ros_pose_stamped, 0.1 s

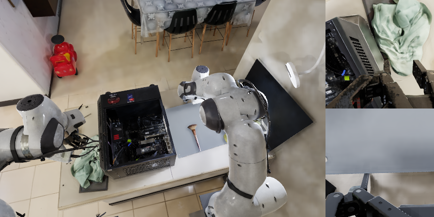R 659 -357 0, 8 1 -100, -7 100 0, 88. L 352 291 294, 0 0 -100, 37 93 0, 36. Camera 4 0 1041, 52 -12 -85, -22 -98 0
right_pose: {position: {x: 0.6586, y: -0.3569, z: -0.0002}, orientation: {x: -0.037, y: 0.999, z: 0.001, w: 0.038}}
right_gripper: {position: 0.0878}
left_pose: {position: {x: 0.3521, y: 0.2911, z: 0.2937}, orientation: {x: -0.189, y: -0.982, z: 0.000, w: 0.002}}
left_gripper: {position: 0.0359}

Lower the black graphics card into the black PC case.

right_pose: {position: {x: 0.6421, y: -0.3545, z: -0.0012}, orientation: {x: -0.024, y: 0.999, z: 0.001, w: 0.033}}
left_pose: {position: {x: 0.3523, y: 0.2911, z: 0.2936}, orientation: {x: -0.188, y: -0.982, z: 0.000, w: 0.003}}
left_gripper: {position: 0.0355}
